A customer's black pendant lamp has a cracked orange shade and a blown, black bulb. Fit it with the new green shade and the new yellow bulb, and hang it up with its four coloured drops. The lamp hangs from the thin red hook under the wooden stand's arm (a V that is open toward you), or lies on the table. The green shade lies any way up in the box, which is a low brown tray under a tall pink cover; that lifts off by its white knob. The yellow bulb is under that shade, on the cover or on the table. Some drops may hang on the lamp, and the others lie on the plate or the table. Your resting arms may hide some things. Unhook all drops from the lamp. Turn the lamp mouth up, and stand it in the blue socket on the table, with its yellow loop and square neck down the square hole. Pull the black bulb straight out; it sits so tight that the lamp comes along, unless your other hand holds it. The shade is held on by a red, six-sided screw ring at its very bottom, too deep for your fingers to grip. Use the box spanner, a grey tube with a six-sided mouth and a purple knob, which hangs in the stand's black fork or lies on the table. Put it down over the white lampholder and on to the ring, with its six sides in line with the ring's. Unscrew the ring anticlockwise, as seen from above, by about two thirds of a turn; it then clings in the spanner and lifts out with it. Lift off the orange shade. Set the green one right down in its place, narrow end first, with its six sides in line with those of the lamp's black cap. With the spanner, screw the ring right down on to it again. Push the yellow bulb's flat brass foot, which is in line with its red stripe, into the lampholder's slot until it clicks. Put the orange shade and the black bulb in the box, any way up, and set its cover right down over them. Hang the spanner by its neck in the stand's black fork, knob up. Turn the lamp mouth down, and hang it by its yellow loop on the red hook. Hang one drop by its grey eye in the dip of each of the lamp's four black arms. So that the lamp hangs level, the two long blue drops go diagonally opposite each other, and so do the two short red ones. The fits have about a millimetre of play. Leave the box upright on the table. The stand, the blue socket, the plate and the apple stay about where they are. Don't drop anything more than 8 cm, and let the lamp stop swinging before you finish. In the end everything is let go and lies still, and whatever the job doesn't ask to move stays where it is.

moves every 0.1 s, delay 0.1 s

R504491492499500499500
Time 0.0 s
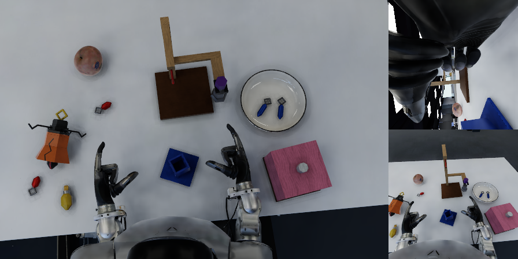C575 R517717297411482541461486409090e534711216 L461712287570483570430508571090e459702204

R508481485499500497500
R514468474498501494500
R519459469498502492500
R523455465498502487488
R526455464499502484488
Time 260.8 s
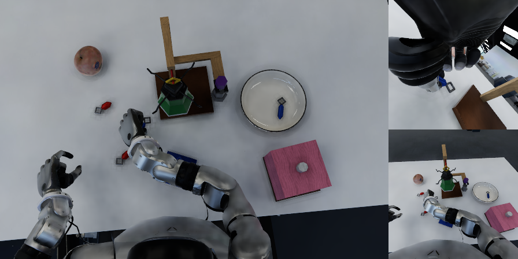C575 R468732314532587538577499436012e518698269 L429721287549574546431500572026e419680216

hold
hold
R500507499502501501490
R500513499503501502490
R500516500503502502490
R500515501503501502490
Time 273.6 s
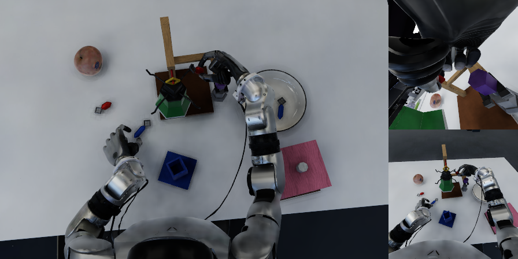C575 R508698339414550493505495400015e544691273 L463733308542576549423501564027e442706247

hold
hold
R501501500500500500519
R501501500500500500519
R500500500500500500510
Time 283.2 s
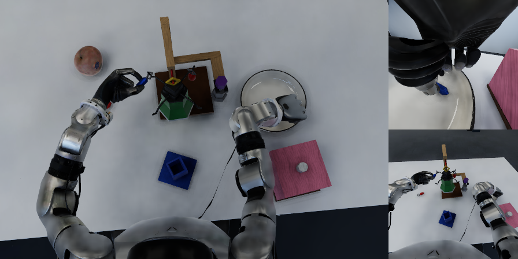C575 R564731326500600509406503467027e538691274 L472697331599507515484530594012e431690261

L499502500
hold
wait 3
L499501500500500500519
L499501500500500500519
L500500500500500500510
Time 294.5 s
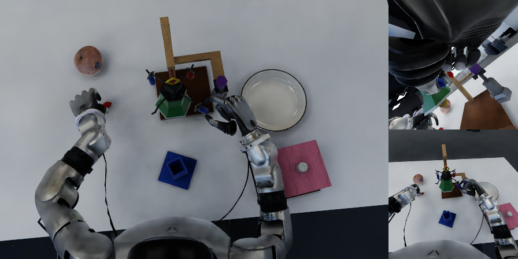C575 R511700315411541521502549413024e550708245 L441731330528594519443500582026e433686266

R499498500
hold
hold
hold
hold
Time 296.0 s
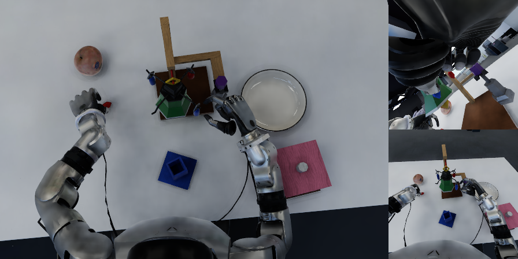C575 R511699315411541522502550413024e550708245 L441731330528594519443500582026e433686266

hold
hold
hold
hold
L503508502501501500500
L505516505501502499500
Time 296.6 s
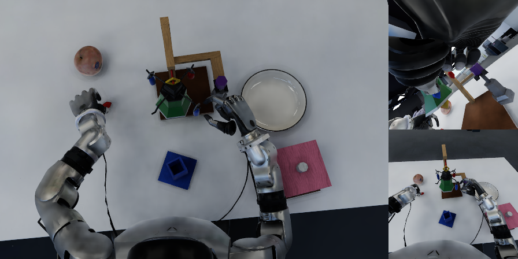C575 R511699315411541522502550413024e550708245 L441731330528594519443500582026e433686266

L505518505
L503516504
L501509502
L500504501
L499501500500500501480
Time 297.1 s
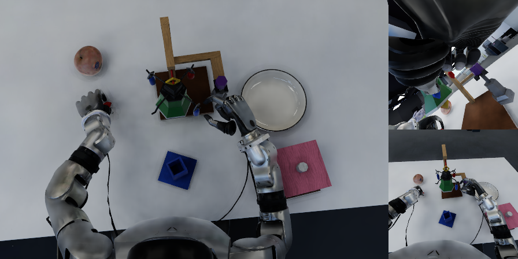C575 R511699315411541522502550413024e550708245 L443737331530593520444500583026e437689267

L500501500500500500480
L501501500500500500493
hold
hold
hold
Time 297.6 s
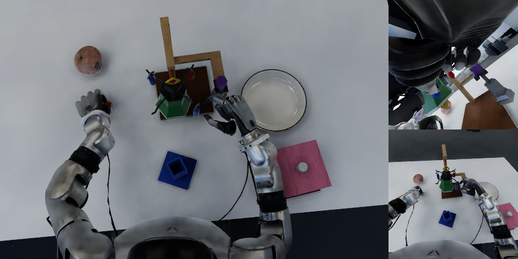C575 R511699315411541522502550413024e550708245 L443738331529593520444499583015e437689267

L501500500500500500504
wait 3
R508496499 L500492500
R516493497 L500484500
R520490494 L502481501503506500500
R518490491 L503482502506512501500
R518486483 L506475496510526505500
R519482477 L509466491513536508500
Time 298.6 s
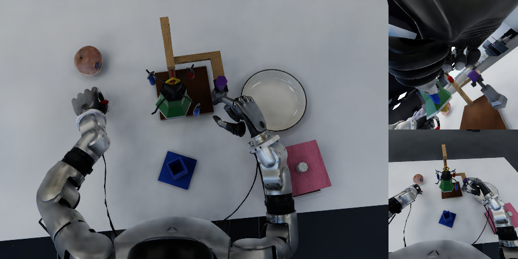C575 R517696313412541522502550414024e553707243 L442732331529594521451496587015e432685265

R518482478 L520453478515547513500
R515483482 L532447468514553516500
R510490490 L540448458514556520500
R506495495 L545452453514555522500
R503500499 L547457454517552524500
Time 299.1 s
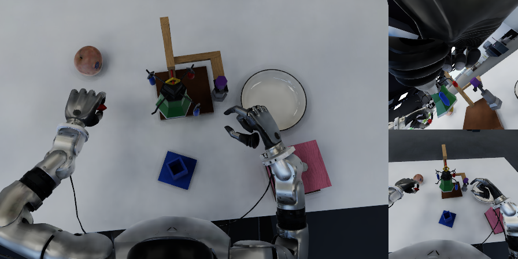C575 R522690306411541522502551414024e557705236 L447711320519596522521474594015e418670253

R503501499 L547460456520550525500
R503502499 L545466463520543524500
R503502499 L540470469519536523500
R502501500 L538473477519530523500
L536473483519528524500
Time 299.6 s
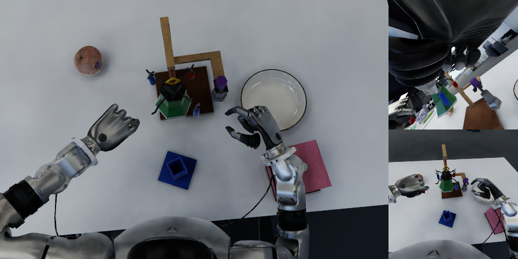C575 R523690305411541522502551414024e557705236 L466695304503591541583475550015e416659248

L532481492517522523500
L526488498514517521500e508508524
L517499503510512516500
L509503508509508513500
L501502509506503508500
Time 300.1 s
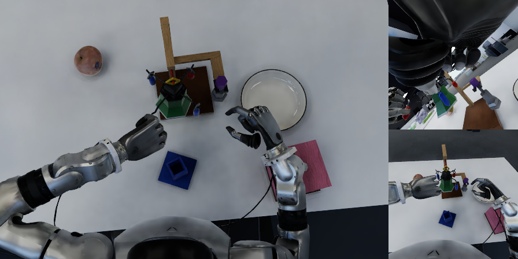C575 R523690305411541522502550414024e557705236 L480690301493580560599496517015e419660256

L498501505503500504500
L497500503
L499499502
L499499502
L499499502
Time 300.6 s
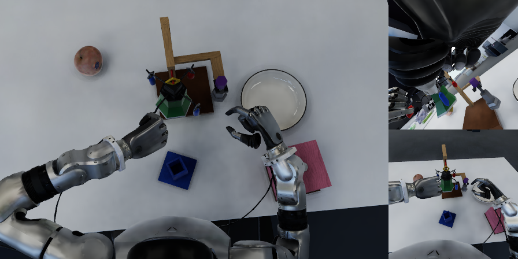C575 R523690305411541522502550414024e557705236 L480691303490577563599501515015e420661258

L499498502
hold
hold
hold
hold
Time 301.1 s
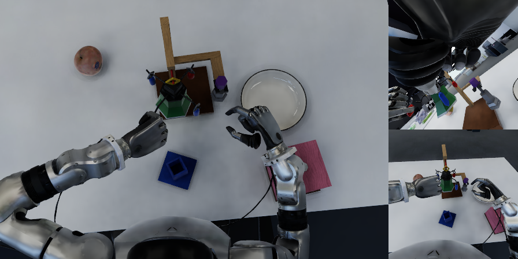C575 R523690305411541522502550414024e557705236 L480690303489576564599501515015e420661258

hold
L502505502498502498500
L504509505497503496500
L505510506498502497500
L504510506
L504509506
L504508507
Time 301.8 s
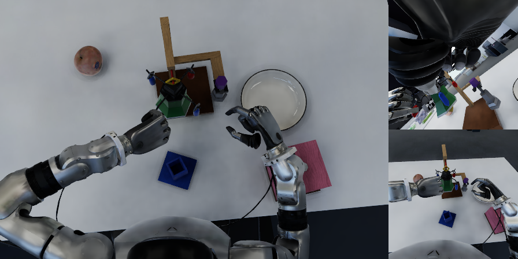C575 R523690305411541522502550414024e557705236 L481693305494579562599498513015e420663259

L504508504
L502509502
L502509500
L502509500
L502506500
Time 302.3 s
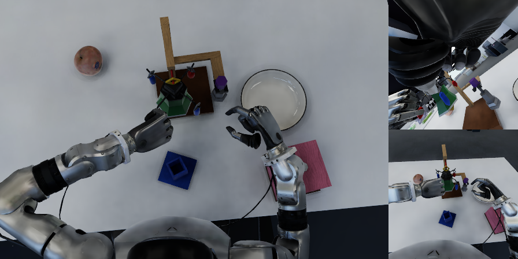C575 R523690305411541522502550414024e557705236 L483697307494578562599497513015e422666261

L500504499
L500503499
L500503498
L500503498
L500503498
L500503498
L500503498
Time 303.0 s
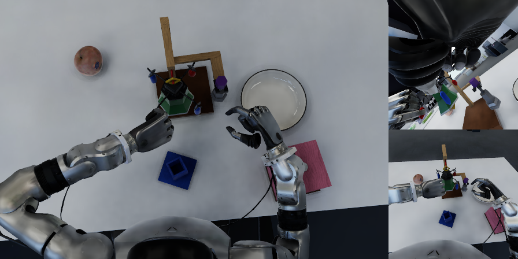C575 R523690305411541522502550414024e557705236 L483698307494578562599497513015e422666261

L500502498
L500502499
L500502499
L500502499
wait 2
L499501500499500501520
L499501500499500500520
L501499500500500499510
L502493503502500497500
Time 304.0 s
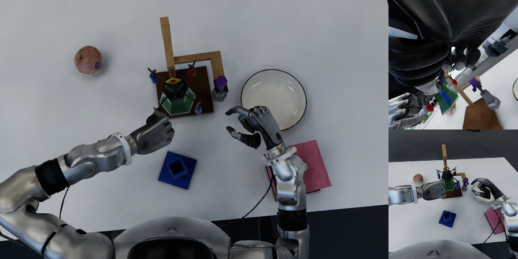C575 R523690305411541522502550414024e557705236 L482700306492579560599500512027e422667261

L502493503502500498500
L501495502
L501496502
L501498501
hold
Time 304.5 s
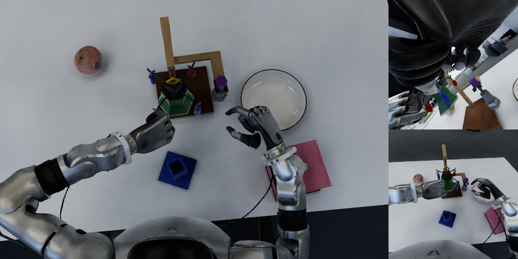C575 R523690305411541522502550414024e557705236 L483698306494579561599498512027e422666261

hold
hold
hold
hold
hold
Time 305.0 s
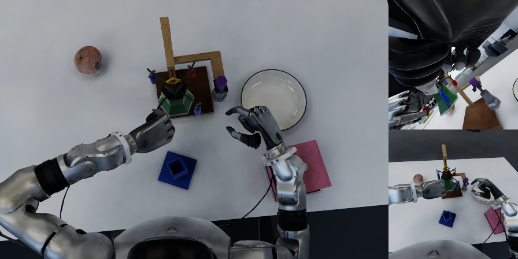C575 R523690305411541522502550414024e557705236 L483698306494579562599498512027e422666261

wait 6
L500492494
L501484488
L503477480
L506476475
L494482477498502499500
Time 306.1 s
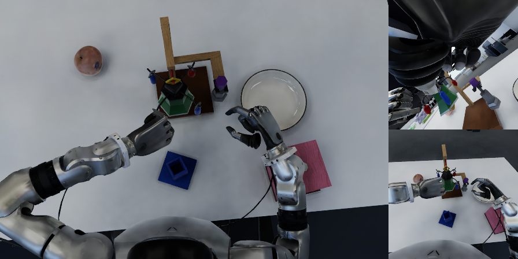C575 R523690305411541522502550414024e557705236 L483692303493578562599498514027e420663259

L482488479497502498500
L465503491496502498500
L457516498495504498500
L449524507499502500500
L445526510503499502500
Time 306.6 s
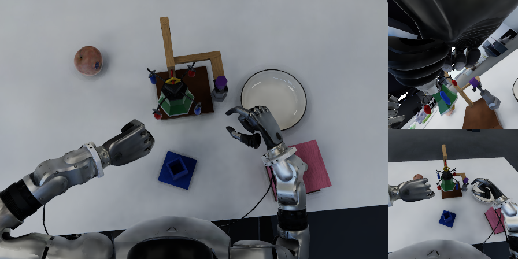C575 R523690305411541522502550414024e557705236 L470691298496580559599496512027e416655246

L456521506503499502500
L466514503502499502500
L481508500
L490505499
L496503499
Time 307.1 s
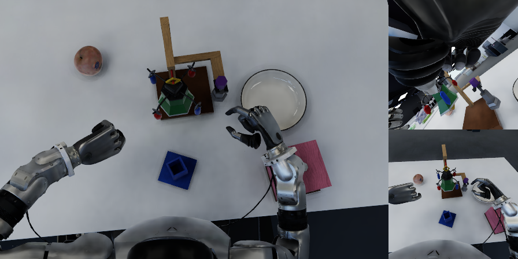C575 R523690305411541522502550414024e557705236 L455697300495578562599497512027e415653240

L496503499
L496504499
L497503499
L497503499
L498502499
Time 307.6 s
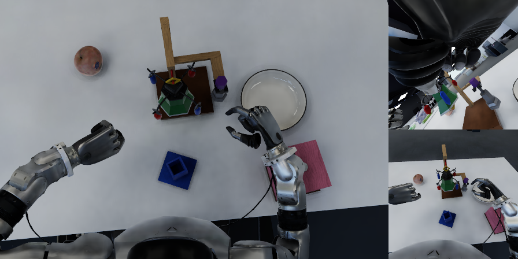C575 R523690305411541522502550414025e557705236 L455698300494578562599497513027e415653240

L499502499
hold
hold
hold
hold
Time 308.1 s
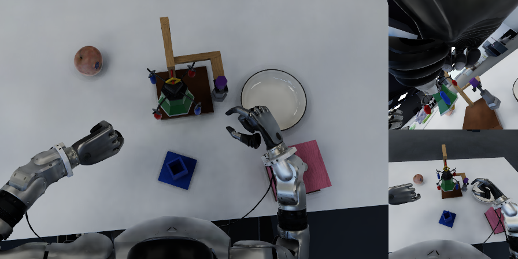C575 R523690305411541522502550414025e557705236 L454698300494579561599497513027e415653240

hold
hold
hold
hold
hold
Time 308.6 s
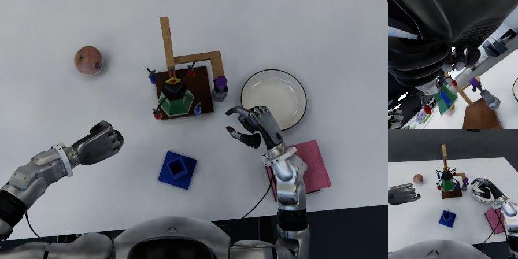C575 R523690305411541522502550414025e557705236 L454698300494579561599497514027e415653240

hold
hold
hold
hold
hold
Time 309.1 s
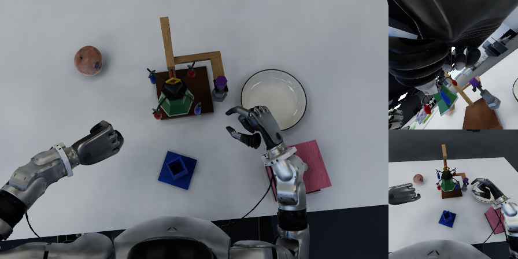C575 R523690305411541522502550414025e557705236 L454698300494579561599497514027e415653240

hold
hold
hold
hold
hold
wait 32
done
